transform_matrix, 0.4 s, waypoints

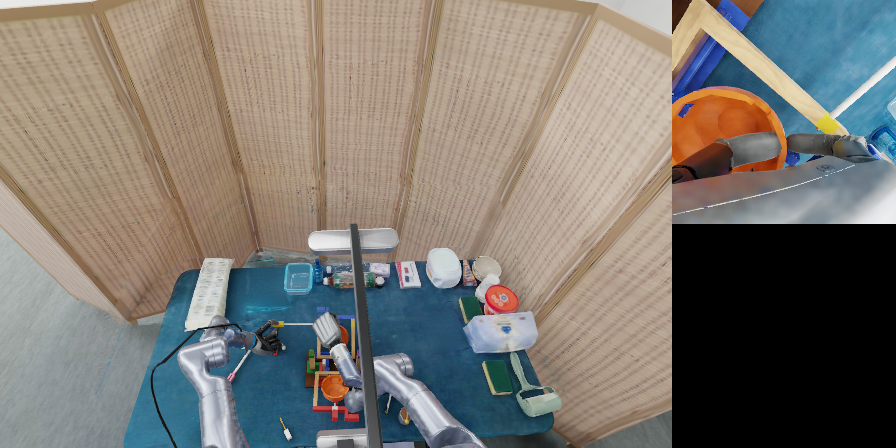R 491 30 86, 39 -2 -92, 71 64 29, 2, tips -8 104 107, -23 118 131, -28 81 85, -45 83 78, -63 85 73. L 516 212 88, 84 -54 -6, -8 -1 -100, 14, tips -6 95 115, 14 114 144, 16 84 79, 34 90 74, 51 88 66. Camera -97 30 1247, 69 -3 -72, -4 -100 0
right matrix: -0.582 0.712 0.393 0.491 0.770 0.638 -0.017 0.030 -0.263 0.293 -0.919 0.086; gripper: 0.002; thumb: -0.008 0.104 0.107; index: -0.023 0.118 0.131; middle: -0.028 0.081 0.085; ring: -0.045 0.083 0.078; little: -0.063 0.085 0.073
left matrix: -0.534 -0.077 0.842 0.516 -0.844 -0.012 -0.537 0.212 0.051 -0.997 -0.059 0.088; gripper: 0.014; thumb: -0.006 0.095 0.115; index: 0.014 0.114 0.144; middle: 0.016 0.084 0.079; ring: 0.034 0.090 0.074; little: 0.051 0.088 0.066

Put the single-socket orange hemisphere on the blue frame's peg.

right matrix: -0.584 0.716 0.384 0.492 0.772 0.636 -0.011 0.030 -0.252 0.289 -0.923 0.086; gripper: 0.000
left matrix: -0.537 -0.086 0.839 0.516 -0.842 -0.014 -0.540 0.198 0.058 -0.996 -0.065 0.088; gripper: 0.000
